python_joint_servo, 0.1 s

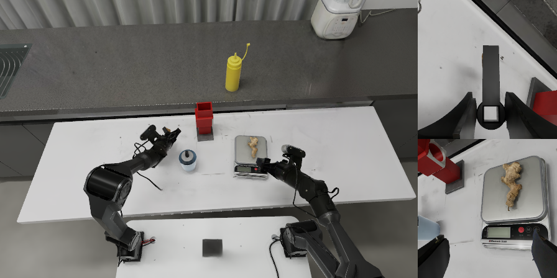R joints 7 43 -26 29 30 2, 228 -207 174, 68 35 -65, -1 -87 -49, 76. L joints -22 97 -45 -62 -13 5, 407 174 83, 75 -7 -66, 39 -76 52, 25. Camera -162 13 983, 53 -1 -85, -3 -100 -1
right.servo_j([0.126, 0.754, -0.457, 0.509, 0.532, 0.042])
right.gripper.move(0.076)
left.servo_j([-0.377, 1.700, -0.787, -1.084, -0.225, 0.081])
left.gripper.move(0.025)

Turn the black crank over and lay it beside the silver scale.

right.servo_j([0.145, 0.948, -0.606, 0.681, 0.609, 0.077])
right.gripper.move(0.071)
left.servo_j([-0.358, 1.654, -0.826, -1.094, -0.053, -0.078])
left.gripper.move(0.000)
